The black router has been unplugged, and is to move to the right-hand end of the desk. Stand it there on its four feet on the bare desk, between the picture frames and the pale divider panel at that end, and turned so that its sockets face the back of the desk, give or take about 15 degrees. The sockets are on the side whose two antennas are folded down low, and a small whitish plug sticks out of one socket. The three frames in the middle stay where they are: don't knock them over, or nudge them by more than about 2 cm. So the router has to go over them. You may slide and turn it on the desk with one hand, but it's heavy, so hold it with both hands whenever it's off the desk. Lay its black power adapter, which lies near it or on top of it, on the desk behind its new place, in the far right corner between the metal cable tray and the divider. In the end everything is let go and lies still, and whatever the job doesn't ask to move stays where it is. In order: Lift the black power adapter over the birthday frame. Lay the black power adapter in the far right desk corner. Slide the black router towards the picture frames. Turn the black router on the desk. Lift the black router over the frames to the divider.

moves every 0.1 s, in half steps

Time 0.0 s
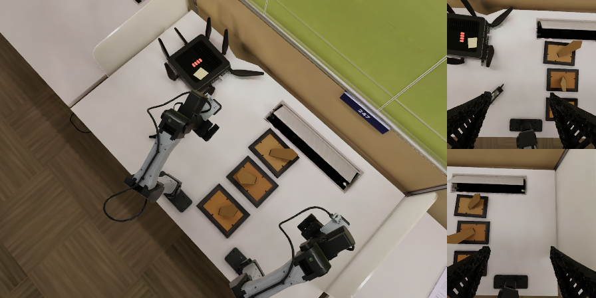C575 R586772254534587534572499430094 L487774350533589530570498428094

L487514503500500500478
L472528507500500500478
L449552513500500500489
L435556515505504496500
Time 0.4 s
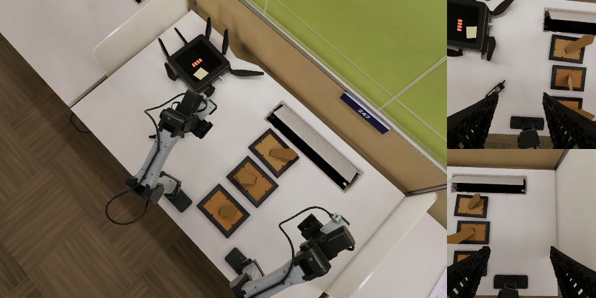C575 R586772254534587534572499430094 L481783351528592527573498432073

L423564516507520502500
L420570519506536508500
L418576523501558514500
L415582523494576518500
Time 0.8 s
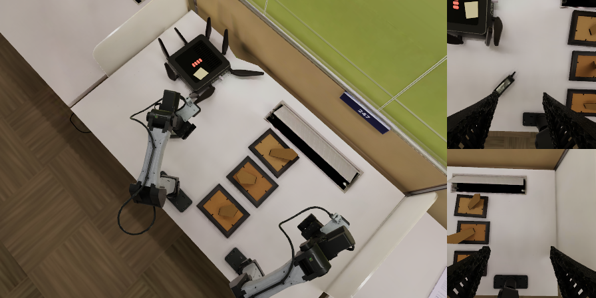C575 R586772254534587534572499430094 L464796354524594522567500426073

L411586524492590509500
L408592520489596499500
L408588513497594484500
L415582510506590472500
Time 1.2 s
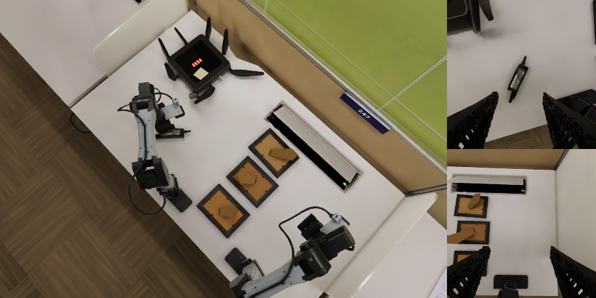C575 R586772254534587534572499430094 L444811360527596506539495408073

L435580506512578467500
L455580505516564466500
L487572500514548473500
L504564499512532480500
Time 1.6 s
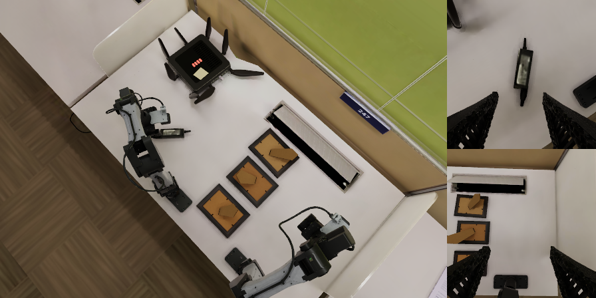C575 R586772254534587534572499430094 L434825361538593501513495401073

L514538499509520485500
L514518499506512488500
L515504496503506487500
L515500490498504488500
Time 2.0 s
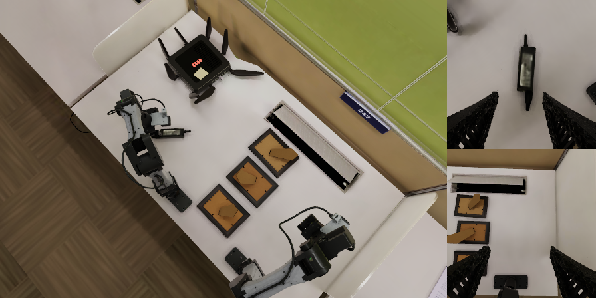C575 R586772254534587534572499430094 L433828362538592503507500400073

L517500486496502488500
L519500485494502487500
L516500485494502487500
L513500484494500489500
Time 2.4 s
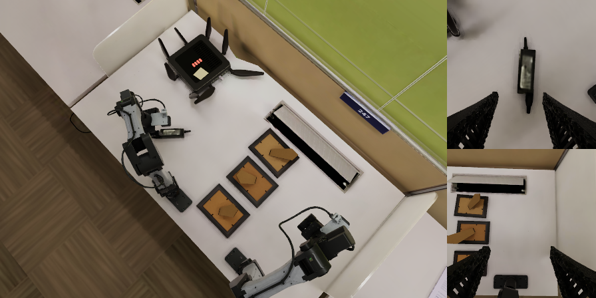C575 R586772254534587534572499430094 L434829362541591503506501400073

L509500485492500494500
L508498488495500497500
L504498492
L502500496
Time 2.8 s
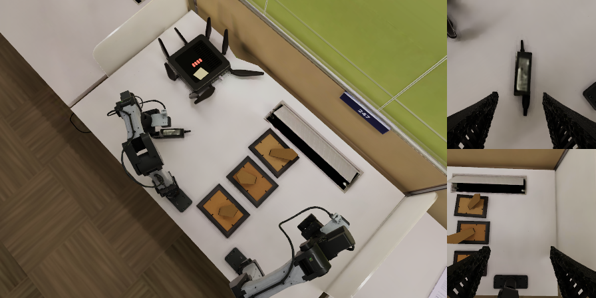C575 R586772254534587534572499430094 L435828361543590501506498400073

hold
hold
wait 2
L503520497
L505542493
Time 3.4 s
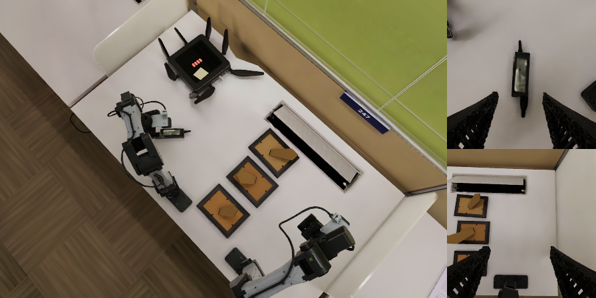C575 R586772254534587534572499430094 L436830359544590499506496400073

L505564496
L500576510507498505500
L495570522509498505500
L494562528511498507500
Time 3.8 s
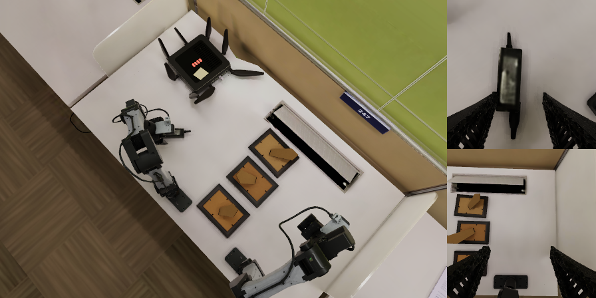C575 R586772254534587534572499430094 L438840355546589497506493400073

L490544532512498508487
L491538523508498506487
L491522523508498506460
L491514518505498506460
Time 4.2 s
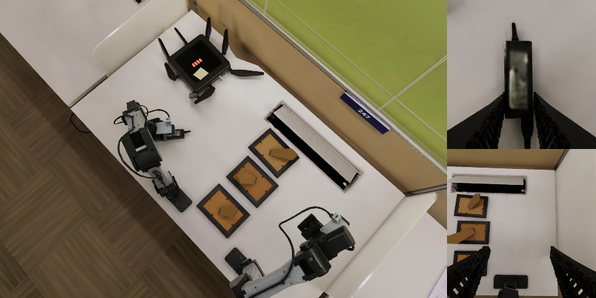C575 R586772254534587534572499430094 L438845357545589500506496400041

L494508512504498505460
L494510512502498506461
L493510511502498506461
L493510511502498506461
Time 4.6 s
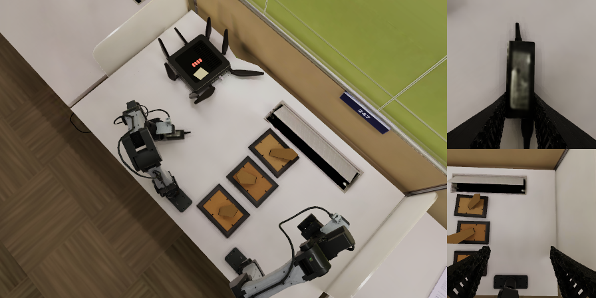C575 R586772254534587534572499430094 L438845357546589500507496400039

R488506517500490500478 L493486511502498506490
R477512535501478502478 L493462511502498506490
R458520563503458503489 L506418508
R446524580504440502500 L520376502
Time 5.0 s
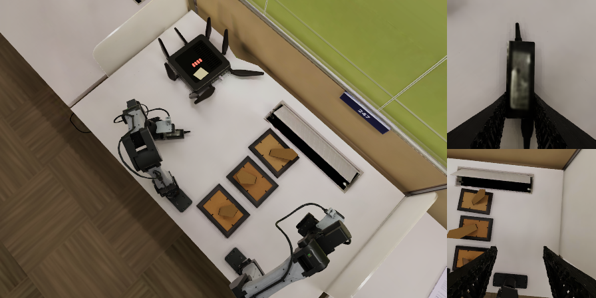C575 R582774259529589537579500439073 L438842358544590500507496400039

R438524595510424500500 L564354484500500503490
R436524601514414501500 L605352461
R437522603518408500500 L639384436496512501490
R435520604523404499500 L652412427498522501490
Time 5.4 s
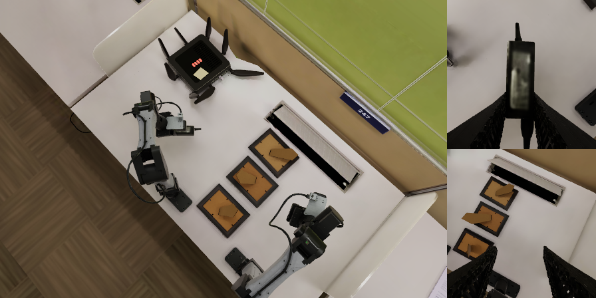C575 R573779272510588547597502475073 L454824356540592500497501400039

R433518601527402499500 L651430426507532499490
R429514599530402499500 L647442424512538496490
R427512598534402501500 L642442431517542486490
R425512597537400501500 L640438438521544478490
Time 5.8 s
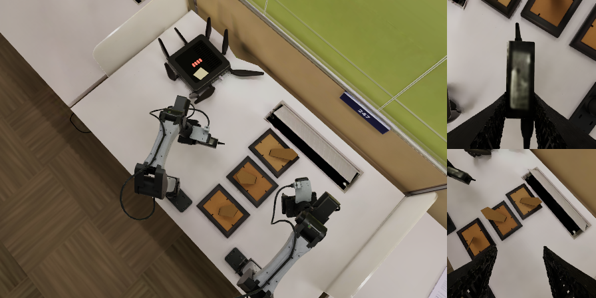C575 R564783286486583554598503520073 L479817344539592493469506405039

R422510597541402503500 L644432445517540470490
R417506598544402503500 L650426450515538462490
R412500600549406504500 L644420458512522464490
R410492602555408504500 L637412469512508467490
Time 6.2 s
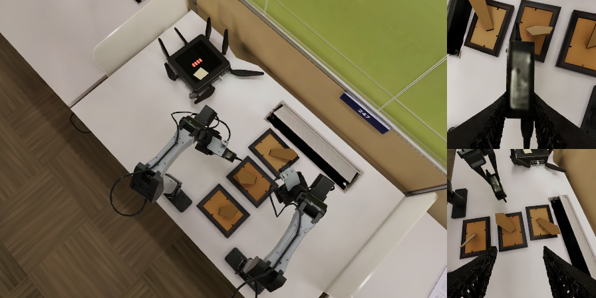C575 R554790300459575552578500562073 L499814332543589485448510415039

R409492594555418507500 L620412482511496473490
R411494588553428508500 L603420491509490477490
R422500569547442511500 L569438508508488481490
R430500557542454510500 L544452519507488484490
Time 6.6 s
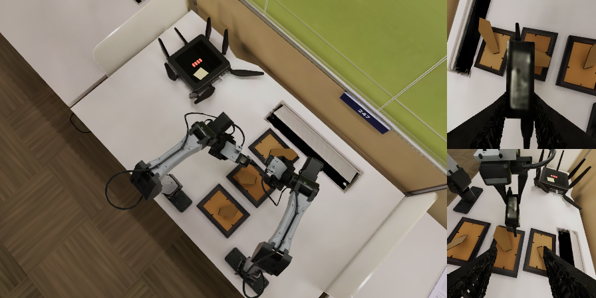C575 R542794313440565548553487584073 L512808327547587484448513415039

R452490536532470510500 L527458524509490485490
R468486521522482511500 L525456524511494486490
R481488508512488511500 L525456524513496484490
R483492504507492512500 L525456524513496484490
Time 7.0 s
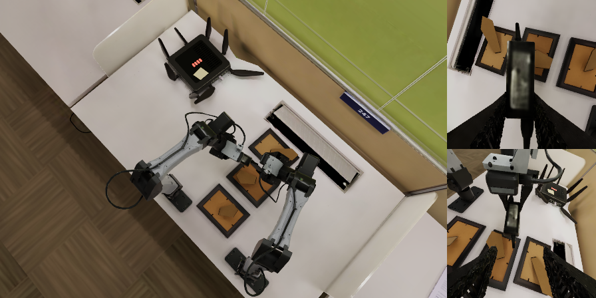C575 R539793317437560549546478586073 L513807328548587486451513414039

R483494501504494512500 L522462521511498486490
R484492500503494513500 L513472513508498488490
R486496499502494512500 L505484506505500493490
R489500499499496508500 L503490500
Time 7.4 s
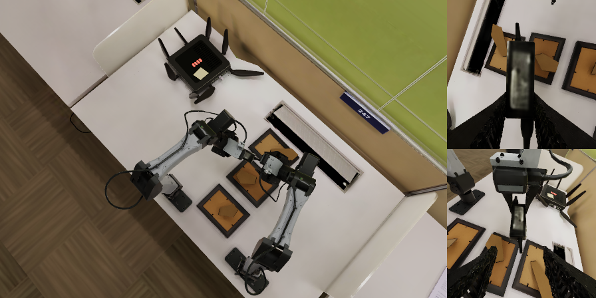C575 R538793317434557549545478586073 L515804330552585489452518414039

R493498498 L502490499
R495496497 L500492500
R496498495 L500492500
R497498497 L499494498
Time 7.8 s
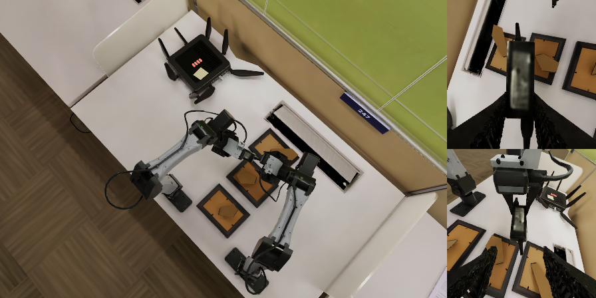C575 R538792317433555549545478587073 L515804330552585489452519414039

R497500497 L499494498
R497500497
hold
hold
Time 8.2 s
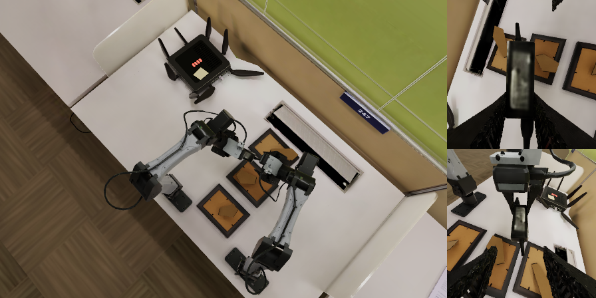C575 R537793317432556548545479587073 L515803330553584490452520414039

hold
hold
hold
R488510510
R474522519
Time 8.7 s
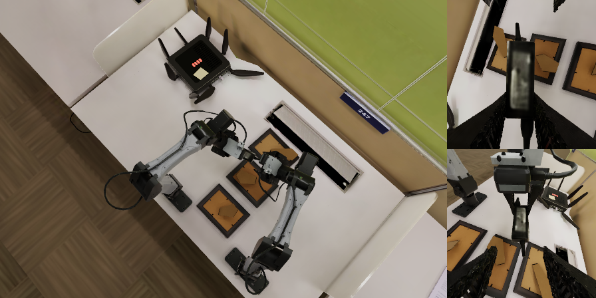C575 R536793317432556547544480587073 L515803330553584490452520414039

R461538532
R456546541
R469538544505506496500
R479532543508508494500
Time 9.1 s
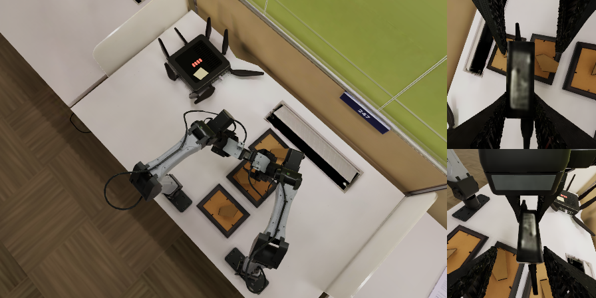C575 R526800320429555543542483589073 L515803330553584490452520414039

R498518535508510494487
R509510526506510492487
R516502520505508493494
R514504514503508495500
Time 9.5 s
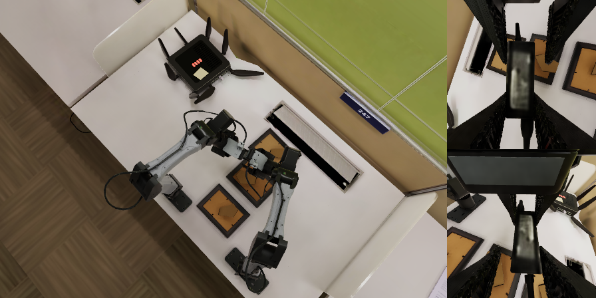C575 R525801323429555545543482589061 L515803330553584490452519414039

R513504513503506495500
R512504511503506495500
R512504508503506495460
R508504504502504496460
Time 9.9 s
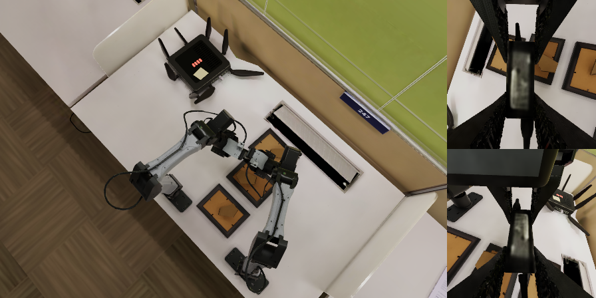C575 R526801324431555547544480587041 L515803330552585489452519414039

R506502501500502497460
R504502499499502498461
R504502499499502498461
R503502497499502498461
L503500500500500500533
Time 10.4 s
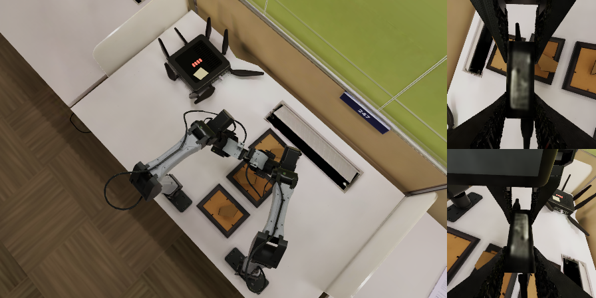C575 R526802324431555548544479587040 L515803330552584489452519415041

L503500500500500500533
L501500502500500500528
R494484502505498503490 L496510498
R491478502507496505490 L493514498
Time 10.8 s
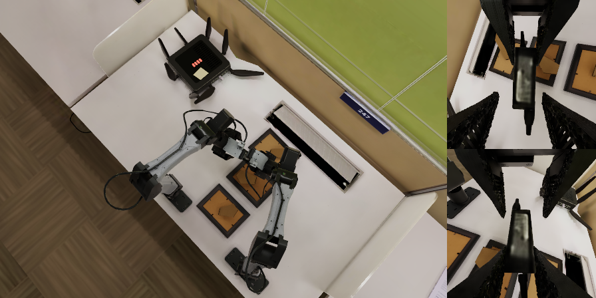C575 R527805324435559547546481587040 L516801330555583490452521415071

R491478502507496505490 L493514498
R493478503507496505490 L493512498
R494478502507496505490 L482494500497494503500
R493478503507496505490 L468476502494490502500
R509468492505502503490 L441452520492480499500
R526460481503510500490 L422432530488472494500
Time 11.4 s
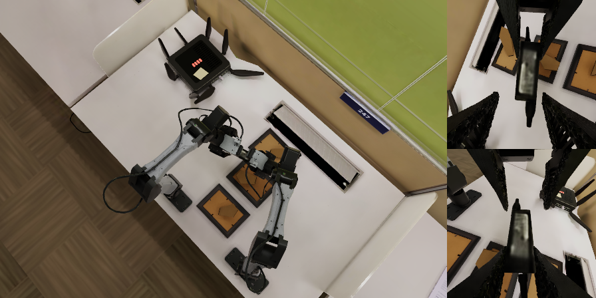C575 R527803324433557548546481587040 L511797334556583494459521411071

R562456462499524498490 L403440555484464490500
R594452447495536497490 L396460569480462488500
R624474437489552496490 L398492583477460485500
R638508432482562497490 L408508590476460481500
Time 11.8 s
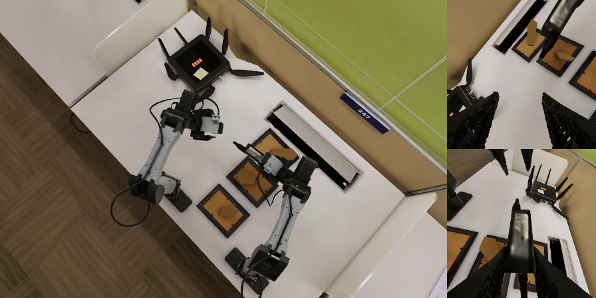C575 R543794317444556561561479576040 L493790350562578508489519402071

R645544434477572501490 L419520597475460476489
R654560445479580499490 L422522604477458472489
R660558455485588497490 L423514612485456469494
R665548461489592493490 L424506622492452468500
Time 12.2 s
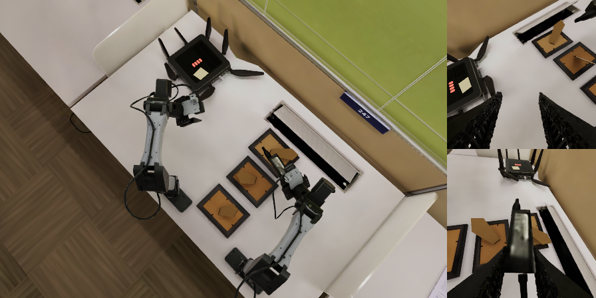C575 R564802306467562571587490549040 L477794367567572518519507402061

R669538463497596493490 L421498628495452468500
R674530464501598492490 L420494632496450467500
R677524461505600493490 L415492636496452467500
R682518460508602491490 L412492636498452468500
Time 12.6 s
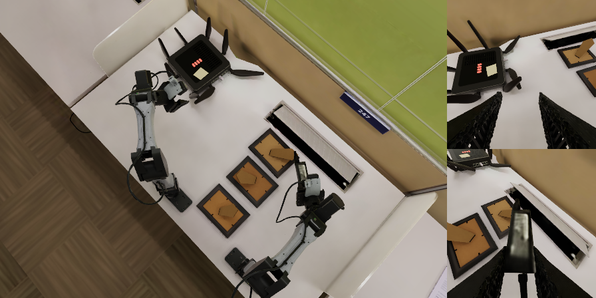C575 R586809299498564577600495507040 L462794387568563537546502411061

R688510455512604490490 L409490636499458470500
R691506450517606489490 L405488634500462472500
R699504444520604486490 L406494631499474480500
R703510438521602488490 L406500628499486486500
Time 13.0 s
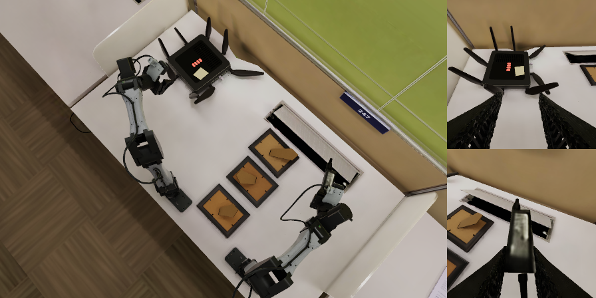C575 R609810292532560573592497462040 L445792409565556552562499422061

R703518433521596488490 L420520611497496490500
R701516427521592488490 L434544584491500489500
R699512431519574482490 L464570542487504490500
R701502440517558476490 L488582517488504492500
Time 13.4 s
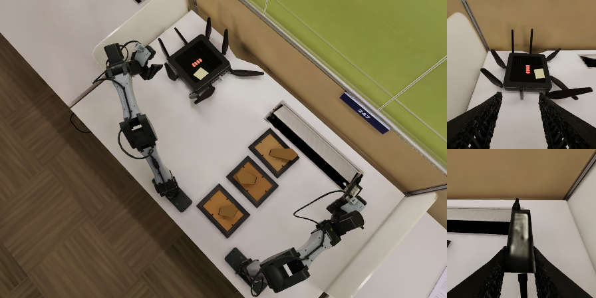C575 R632821282553559561573506432040 L434795424564554554565499424061

R681506463513540471490 L503566500489506493500
R655520482507528471490 L504548499492506494500
R612532502504518473490 L503534503496504495500
R584538511501516476490 L503532503496504495500
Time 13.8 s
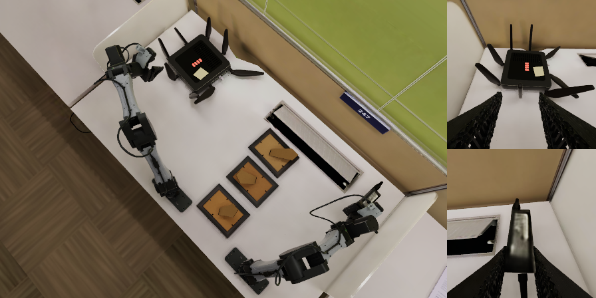C575 R650830279559557557566507425040 L434798423565554553565497424061

R563514508501514476490 L503534503496504495500
R555488504503514475490 L503534503496504495500
R550466501503514472490 L501532502496504495500
R550462501503514472490 L500526500
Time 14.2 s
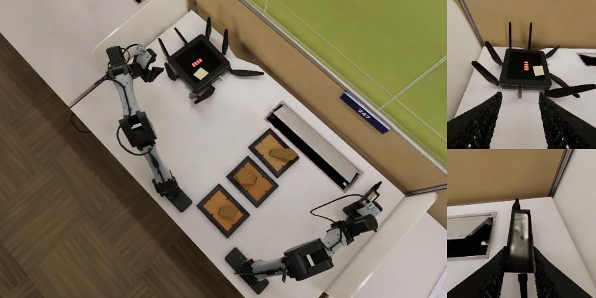C575 R652834280559557557566507425040 L435801424567554551563495423061

R546466499503514475490 L500514500
R543470499501514476490
R539474497501514479490
R532482495499512483490
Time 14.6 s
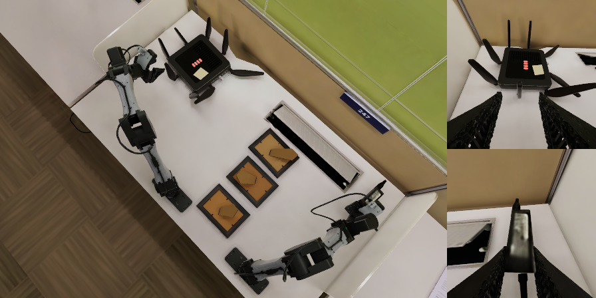C575 R655831281563553557565504424040 L435802424568554550563494422061

R525486493500510487490
R518488493500506490490
R510488497501504492490
R504492499
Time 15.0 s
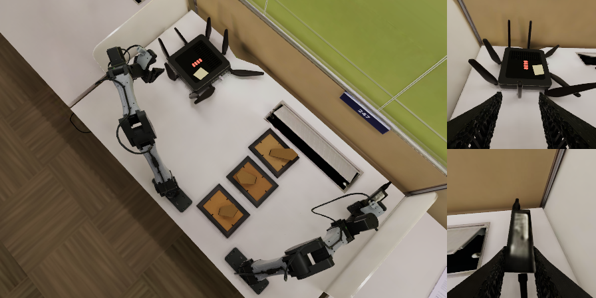C575 R657830280568549554562500422040 L435802424568554551563494422061

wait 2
R496506501
R494506499
R494506499
R494506499
R496506501
R496506498
R496506498
R497506500
R494526499498498504490 L507516505
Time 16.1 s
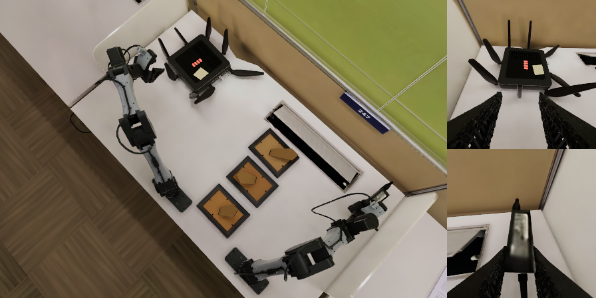C575 R658829280569548554562500421040 L435802424568554551563494422061

R494546499 L510534510498498501500
R493570498 L521554516497498503500
R490586498499496506490 L529560526
R490578498 L532564533499498506500
